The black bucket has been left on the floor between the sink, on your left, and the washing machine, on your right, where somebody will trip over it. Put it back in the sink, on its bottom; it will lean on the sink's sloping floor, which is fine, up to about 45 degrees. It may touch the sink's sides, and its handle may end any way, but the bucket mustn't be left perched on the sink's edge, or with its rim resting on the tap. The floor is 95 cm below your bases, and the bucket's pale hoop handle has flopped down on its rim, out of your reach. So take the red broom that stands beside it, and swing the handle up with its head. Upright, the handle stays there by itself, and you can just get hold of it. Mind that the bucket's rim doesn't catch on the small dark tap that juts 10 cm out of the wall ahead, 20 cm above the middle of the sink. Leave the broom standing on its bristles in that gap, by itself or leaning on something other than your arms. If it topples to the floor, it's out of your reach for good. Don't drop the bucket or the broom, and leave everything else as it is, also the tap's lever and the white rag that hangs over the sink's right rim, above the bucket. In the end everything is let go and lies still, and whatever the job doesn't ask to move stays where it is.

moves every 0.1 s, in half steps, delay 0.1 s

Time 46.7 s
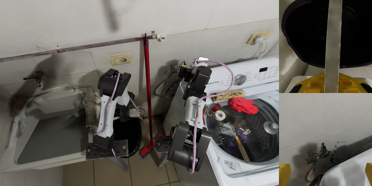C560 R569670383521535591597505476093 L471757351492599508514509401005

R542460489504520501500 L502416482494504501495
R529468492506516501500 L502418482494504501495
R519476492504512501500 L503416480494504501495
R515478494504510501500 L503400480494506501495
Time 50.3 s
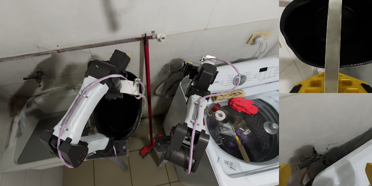C560 R575665382529534589594506467093 L473657344497594533494533406005

L488392486541502497495
L490396487539502493495
L491404489537502493495
L495402493539502491495
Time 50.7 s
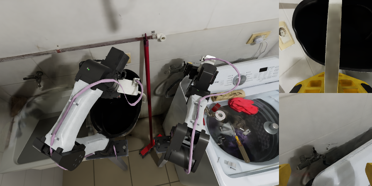C560 R575665382529534589594506467093 L472646340499591541490540409005

L496402499542500489495
L492416501537498491495
L492424501534496488495
L494430501534496488495
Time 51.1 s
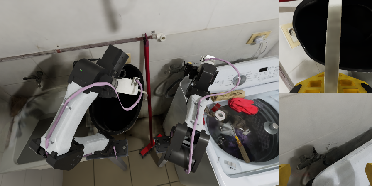C560 R575665382529534589594506467093 L473639339501588547487547412005

L498432504534498488495
L499430508534498486495
L499428510536496484495
L499426510536496484495
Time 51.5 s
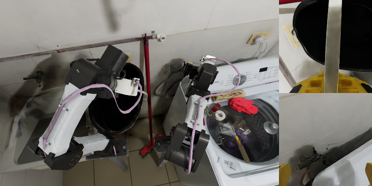C560 R575665382529534589594506467093 L473637338502588548486548413005

L500428512536496484495
L498434512534496484495
L496442512530494486495
L496448512530494488495
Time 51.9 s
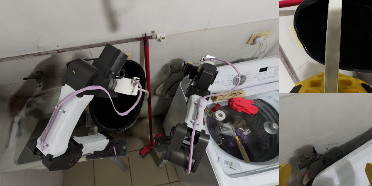C560 R575665382529534589594506467093 L474634338504586551485551415005

L496448512530494488495
L495448511528494487495
L494448513528494487495
L495452511526494487495
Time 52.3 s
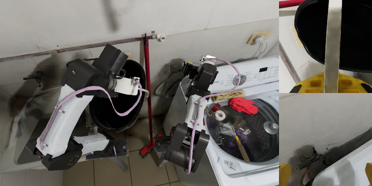C560 R575665382529534589594506467093 L474632338504585553486553417005

L497462510522494489495
L502476512515496492495
L508486515509498495495
L510494513504500497495
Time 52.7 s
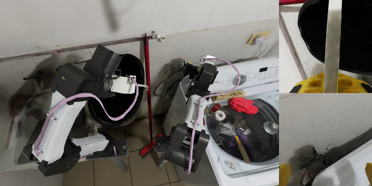C560 R575665382529534589594506467093 L472628338505579561490561421005

L511498509
L507500505
L506502503
hold
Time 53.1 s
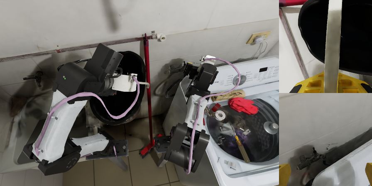C560 R575665382529534589594506467093 L473628339506579562491562422005

hold
hold
hold
hold
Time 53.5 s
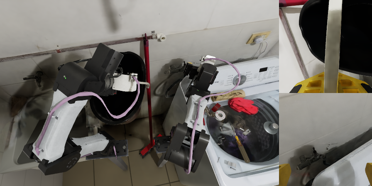C560 R575665382529534589594506467093 L473628339506579562491562422005

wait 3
L488502498500494500495
L476502499500486500495
L456502498502474500495
L438504498502464500495
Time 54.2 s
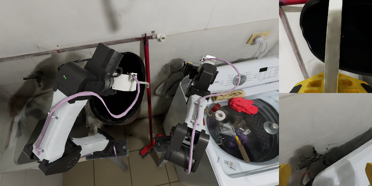C560 R575665382529534589594506467093 L472628340505579562493562422005

L418504494502456502495
L408506490501450504495
L405510486499448506495
L406512482497446508495
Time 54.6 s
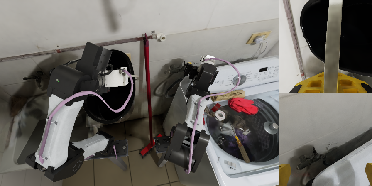C560 R575665382529534589594506467093 L460626340491577564515564425005

L408514478495446505495
L409512474493448505495
L409512472494448503495
L411510470492450503495
